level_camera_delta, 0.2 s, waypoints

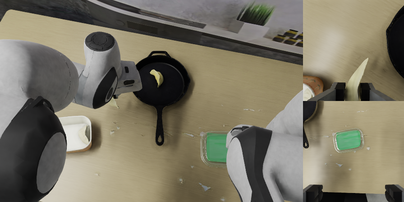R 258 646 178, -1 100 -2, 98 1 -20, 78. L -132 835 426, -4 100 -1, 98 4 21, 18. Camera 946, 0 90 44, 100 0 0

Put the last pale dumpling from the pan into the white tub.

R500500500500500500501 L451498460500504502498
